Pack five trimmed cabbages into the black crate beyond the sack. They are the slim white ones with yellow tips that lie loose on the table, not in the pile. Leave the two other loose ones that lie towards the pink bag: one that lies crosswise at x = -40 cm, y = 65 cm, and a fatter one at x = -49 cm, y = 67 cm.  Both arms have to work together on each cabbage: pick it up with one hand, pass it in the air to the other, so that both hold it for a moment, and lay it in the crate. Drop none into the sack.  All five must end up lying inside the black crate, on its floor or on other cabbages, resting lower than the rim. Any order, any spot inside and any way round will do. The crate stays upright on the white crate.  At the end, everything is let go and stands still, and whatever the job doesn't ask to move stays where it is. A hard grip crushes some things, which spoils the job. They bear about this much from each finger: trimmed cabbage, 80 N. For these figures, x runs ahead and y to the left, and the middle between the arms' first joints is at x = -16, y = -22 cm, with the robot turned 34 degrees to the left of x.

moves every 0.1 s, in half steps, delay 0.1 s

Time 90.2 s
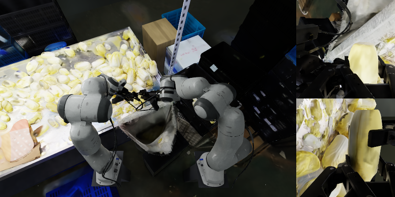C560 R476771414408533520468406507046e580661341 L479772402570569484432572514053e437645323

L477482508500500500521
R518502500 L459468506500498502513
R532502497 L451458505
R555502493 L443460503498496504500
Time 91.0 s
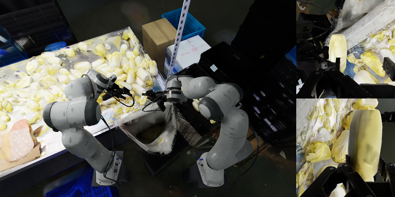C560 R492772413409535521466406508046e586656338 L460761403568573489428568508075e426641315

R568500486495506493490 L433502486495488508500
R567502488493506493490 L433508482497488510500
R569502489493506491490 L433506482497488510500
R569502489493506491490 L433504482497488510500
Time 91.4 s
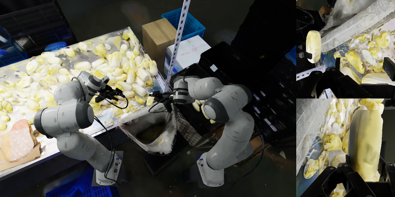C560 R506773412412541524462409514046e591652334 L446761400564577493423564499075e420640310

R567502488493508489490 L433506484495486510500
R567502488493508489490 L435508484495486512500
R567504488493508489490 L435508482495486512500
R569502489491508489490 L435504482495484512500
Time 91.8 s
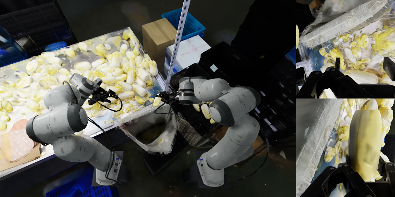C560 R521774410417549528456413521046e595648328 L432763397558581497419558488075e416640304

R569504489491508489490 L433504482497484510500
R567502490491508489490 L433506482497486512500
R567504490491510489490 L433508482495486512500
R569504495491510487490 L435506484495484512500
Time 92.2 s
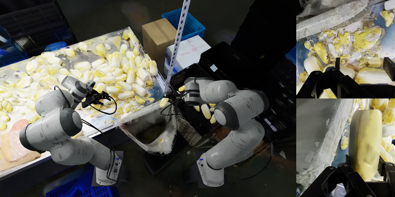C560 R535776409424557531451418530046e598645323 L418764394552586500417551477075e412640298

R567502496491508487490 L433506484495484512500
R566504506491510487490 L433506482495484512500
R567506512491510487490 L433506482495484512500
R565508518491510487490 L435506484495484512500
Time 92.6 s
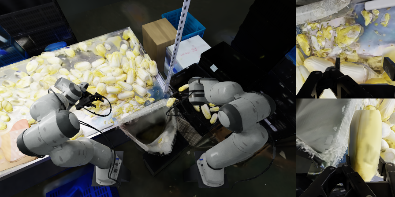C560 R549777410433566533446426539046e601643320 L404765391544590503417543465075e411640295

R562506522489510489490 L435506482495484512500
R557506532489510487490 L433506482495484514500
R555510537489510487490 L433506484495484514500
R550512543491510487490 L435506484495484512500
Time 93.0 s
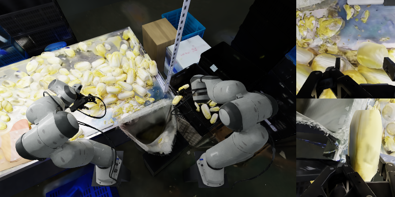C560 R562778417442574533443434549046e602644322 L391766388536593505418534453075e411640294

R548512545491510487490 L435506484495484512500
R543510550489510487490 L431508481495484512500
R539508554489510487490 L431508483495484512500
R539510554491510487490 L431508483495484512500
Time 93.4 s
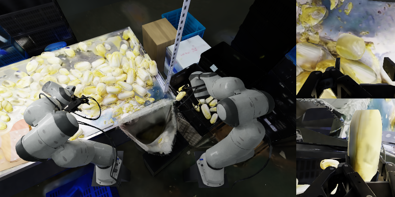C560 R571780427451581532442443557046e602646327 L377767385528596506422526443075e411640294

R541512552491510487490 L431508483493484511500
R539510552491510487490 L433508484493486511500
R539510554489510487490 L431508483495486512500
R539510554491510487490 L433510484495486512500
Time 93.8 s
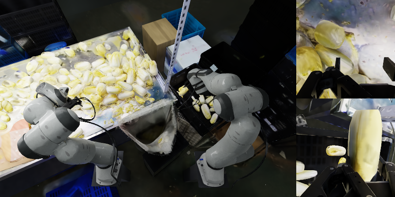C560 R579783439461587530442451565046e600650334 L363768382519598505428518433075e412640298

R539510554491510487490 L433512482495486512500
R539510554491508489490 L433512484495486512500
R539510554491508489490 L433512486495486510500
R541510554491508489490 L431514485495486508500
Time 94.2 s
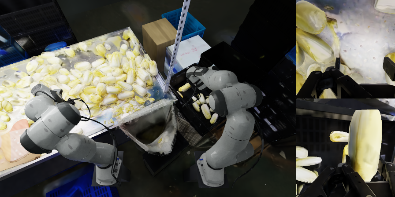C560 R588785450471592528443460572046e598655342 L349770379511599504434510425075e412641304

R541510552491508489490 L431514487495488508500
R539510552491508489490 L433516488495490510500
R541510554493508489490 L435516486495490508500
R523506530495504493490 L463510490498494504500
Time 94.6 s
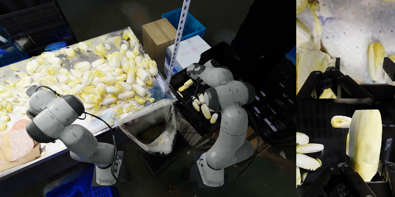C560 R596787462480595525444468577046e597661348 L336773376505600502441504419075e412642314

R520504526496504496490 L467510493498496504500
R524502526496504496490 L464508495500494504500
R527506535495504493490 L453512487498492504500
R514506519496502498490 L476510494
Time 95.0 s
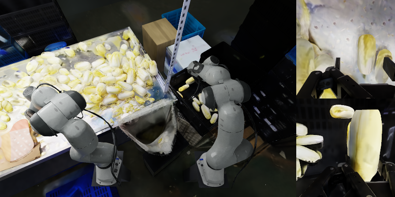C560 R600788468483596523446472579046e596665352 L328775374502600501444502417075e412644320

R511502515498502498490e511508511 L484506498
R515500511 L480506496500500502500
R519502516 L475508492e489508513
R513504513498500498490 L484508496498498502500
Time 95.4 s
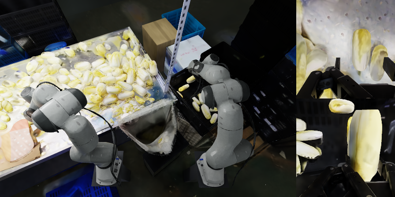C560 R603788471484596523446472580046e597668355 L324776374501600500445501417075e411646324

R507502511 L484506496
R509500511498502498490 L482506494
R513502509 L484506494
R511502509 L486506495500498500500
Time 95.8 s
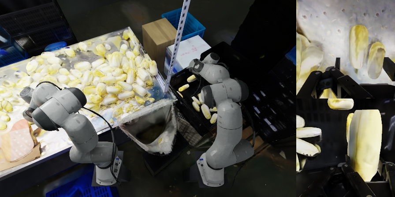C560 R604789474485596522446473580046e597670357 L321776373500600500446500416075e410647326

R508502505 L492504497
L496504500
L498502500
L498502498
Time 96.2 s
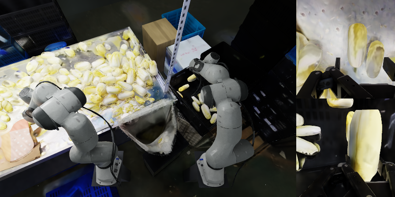C560 R605789474485596522446473580046e597671358 L321776373500600500446500416075e410647327

L498504496
L498504496
hold
hold
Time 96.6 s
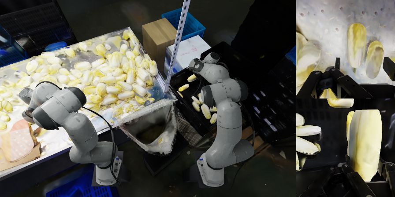C560 R605789474485596522446474580046e597671358 L321777373500600500446500416075e410648327

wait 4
R500514500 L502504500
R500530500 L504508498
R500552502 L507514495
R499564506 L507516495
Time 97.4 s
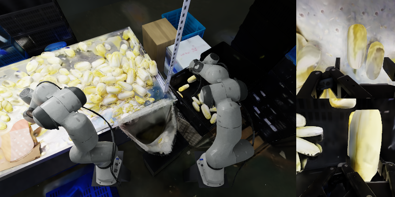C560 R605794473486597521446475580046e597673359 L321778373500600500446500416075e410648328

R499566506 L509520493
R499564506 L511524493
R497562506 L513526491500498500500
R497564506 L513526493
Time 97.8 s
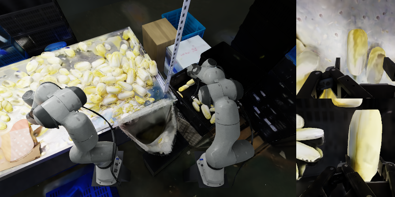C560 R605808473486597521446475580046e598681364 L323783371500600500447500415075e409649329

R499566506 L511524493
R499564506 L511526493
R499564506 L509526493500498500500
R497564506 L508528497
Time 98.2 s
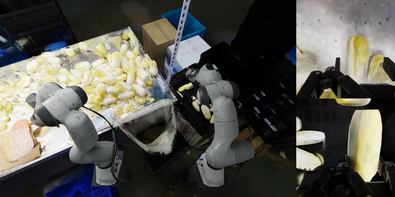C560 R605822474486597521446475580046e598690369 L326788369500600500448500415075e409650331

R500566504 L506528497
R500564504 L504528498
R499564506 L502528498
R499564506 L500528500
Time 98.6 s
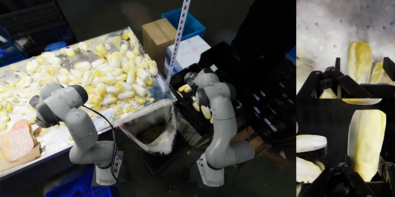C560 R605835473486597521446475580046e599699372 L327794369500600499448500415075e408652335

R499560506 L500526500
R499550506 L500522502
R497538506 L500516502
R500520504 L500508502
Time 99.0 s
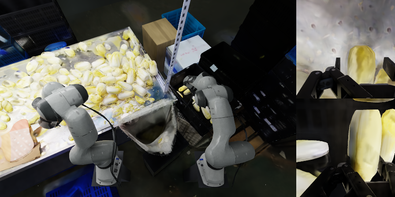C560 R605846474486597521446475580046e600708374 L327799369500600499448500415075e407654338

R500518502 L500506502
R500518502 L500508502
R500524502 L498510500
R500522504 L498508500
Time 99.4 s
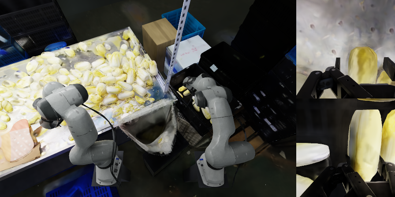C560 R605850473486597521446475580046e600711374 L327801369500600499448500415075e406655339

R498516504 L500504502
R500514502 L500504502
R502516502 L500506502
R500514504 L500506500
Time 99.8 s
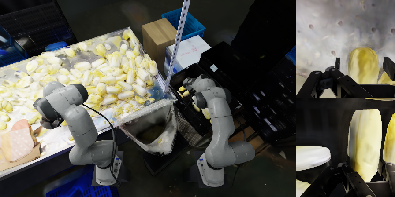C560 R605853474486597521446474580046e600714375 L327802369500600499448500415075e405656340

R498508504
R498504502
hold
hold
